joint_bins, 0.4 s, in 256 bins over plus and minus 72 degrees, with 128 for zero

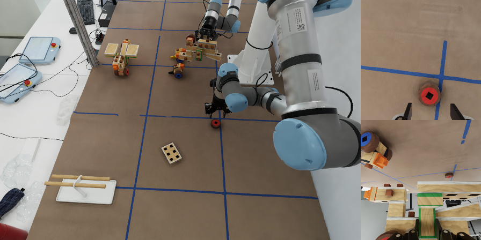R joints 14 -62 89 -1 88 -168, 308 66 217, 25 93 -28, -96 27 4, 31. L joints -19 -72 -122 -122 -102 7, 229 439 77, 0 -1 -100, -100 -9 0, 65. Camera 385 1124 1007, 2 -57 -82, -100 -4 0

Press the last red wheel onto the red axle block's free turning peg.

128 128 128 128 128 128 0 128 128 128 128 128 128 191
